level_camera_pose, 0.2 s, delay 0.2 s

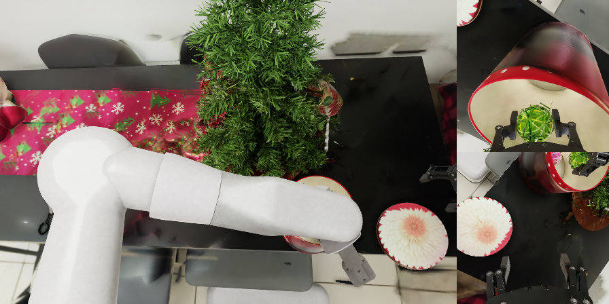R 343 623 174, -40 91 14, -62 -38 69, 69. L 120 718 180, 11 94 32, -85 26 -46, 47. Camera 856, -10 91 41, 99 11 0
R586656294460591514438462569069 L530679295511594532415526454047

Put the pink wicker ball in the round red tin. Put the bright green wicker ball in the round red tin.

L531696298513593535405522477034
